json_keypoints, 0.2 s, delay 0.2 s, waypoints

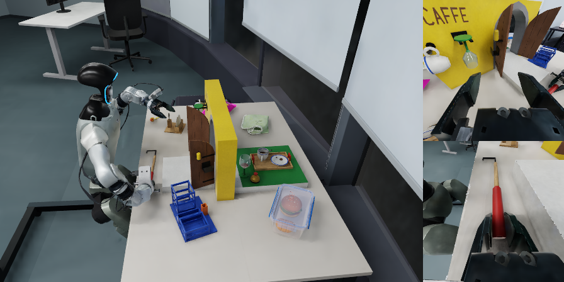R 177 -104 10, 4 88 -47, 100 -4 0, 18. L 264 166 194, 80 -53 -27, -55 -83 0, 64. Camera 367 -1108 909, 6 82 -57, 100 -8 0
{"right": {"points": [173.1, -209.4, 66.3, 158.5, -103.0, 9.6, 196.4, -104.5, 9.7]}, "left": {"points": [167.6, 229.9, 225.8, 240.9, 131.0, 193.9, 287.4, 201.4, 193.9]}}

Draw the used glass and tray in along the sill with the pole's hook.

{"right": {"points": [175.6, -208.9, 82.4, 169.4, -102.9, 25.6, 189.4, -103.6, 25.6]}, "left": {"points": [167.3, 229.2, 226.5, 240.4, 129.9, 194.2, 287.7, 201.9, 194.4]}}
